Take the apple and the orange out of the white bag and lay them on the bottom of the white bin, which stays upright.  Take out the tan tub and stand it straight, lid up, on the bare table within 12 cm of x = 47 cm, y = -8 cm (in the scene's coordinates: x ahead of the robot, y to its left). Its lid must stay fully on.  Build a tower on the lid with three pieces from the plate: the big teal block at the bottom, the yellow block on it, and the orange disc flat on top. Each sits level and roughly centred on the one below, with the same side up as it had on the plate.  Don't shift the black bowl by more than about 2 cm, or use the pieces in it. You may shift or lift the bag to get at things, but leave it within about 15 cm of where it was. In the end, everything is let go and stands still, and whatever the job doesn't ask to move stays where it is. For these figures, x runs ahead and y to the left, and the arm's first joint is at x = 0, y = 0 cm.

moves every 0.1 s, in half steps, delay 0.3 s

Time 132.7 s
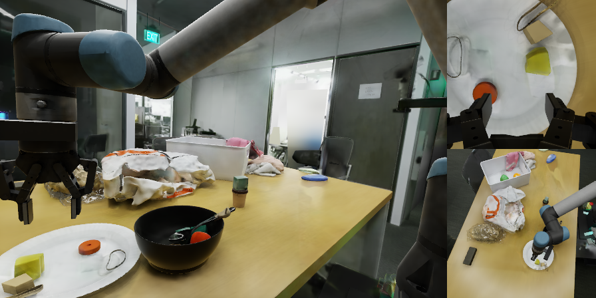C507 R429549338500600500412500453054

R498508487
R498508491
R501506494
R500504497
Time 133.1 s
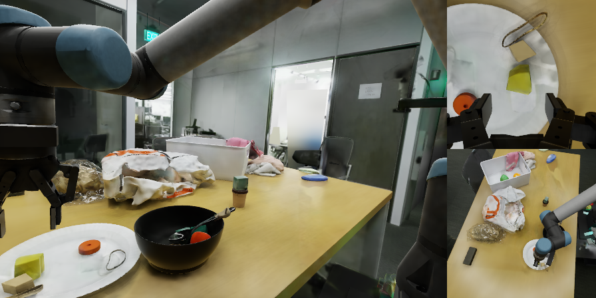C507 R427549332499600500416499446054

hold
hold
hold
hold
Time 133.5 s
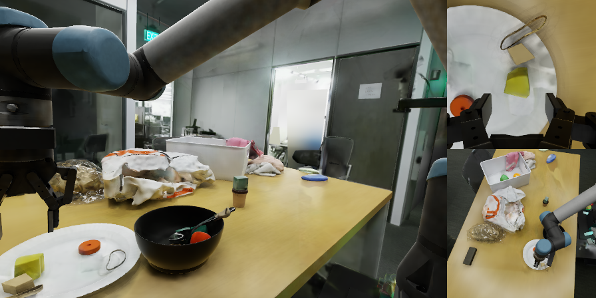C507 R427550331500600499416500445054

hold
R503510500
R503520500501498502500
R504530499
R506536498502496499500
R506538498502494499500
R506536498
R506534498
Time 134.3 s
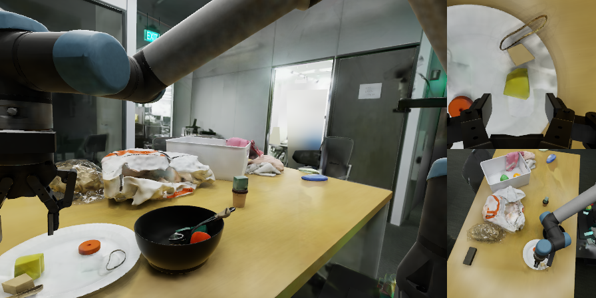C507 R427552331500600500417500445054

R506530498
R504528499
R504526499
R503526498
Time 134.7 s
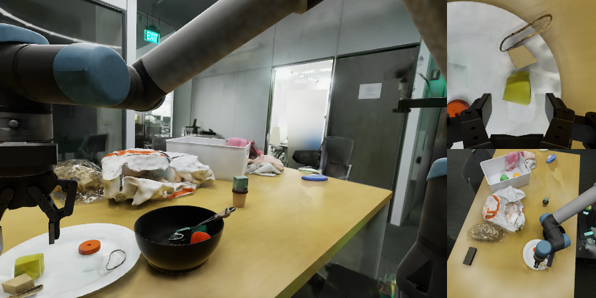C507 R427556331500600500418500443054

R503524498
R503522498
R504520499
R504518499
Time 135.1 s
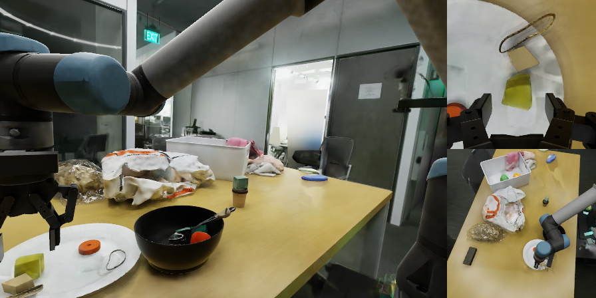C507 R427558331500600500418500443054

R504518499
R504516499
R504516499
R504514499
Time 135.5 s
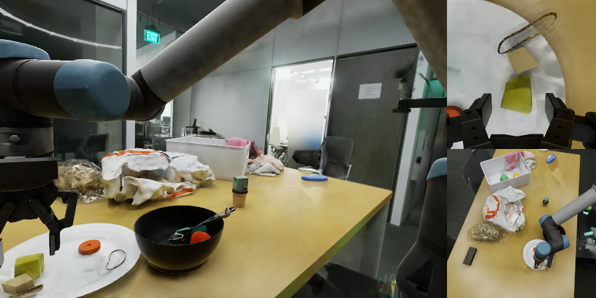C507 R427560331500600500418500443054

R504514499
R504514499
R504512499
R504512499
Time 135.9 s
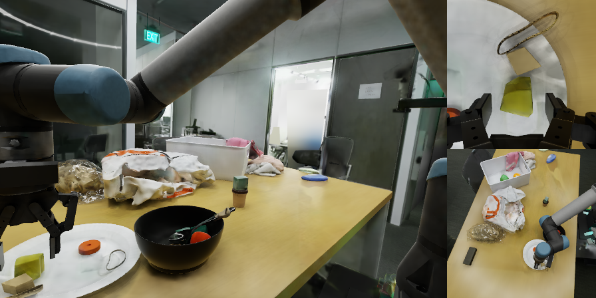C507 R427562331500600500418500443054

R504512499
R503512500
R503514500
R503512500
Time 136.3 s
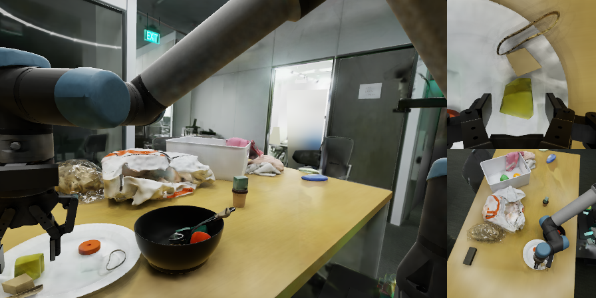C507 R427563331500600500418500443054

R504512499
R504510499
R504508499
R504506499
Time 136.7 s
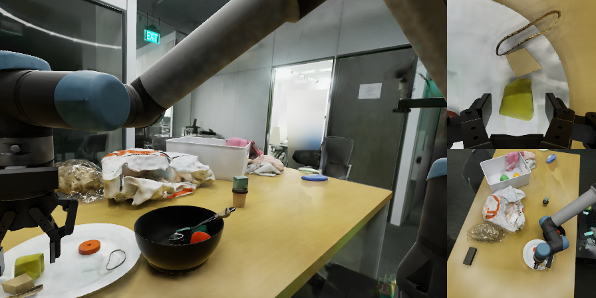C507 R427564331500600500418500443054

R504504499
R503504500
hold
hold
hold
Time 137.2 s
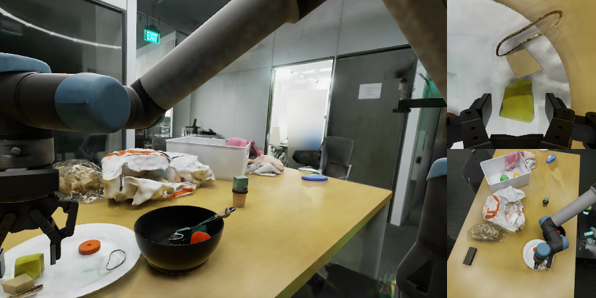C507 R427564331500600500418500443054

hold
R499500498500500500460
R499500498500500500460
R499498498500500500460
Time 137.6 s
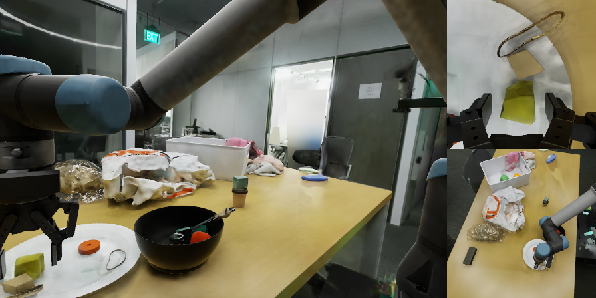C507 R428565331500600500418500443054

hold
R500498500500500500462
R500498500498500501466
R500498500498500501466
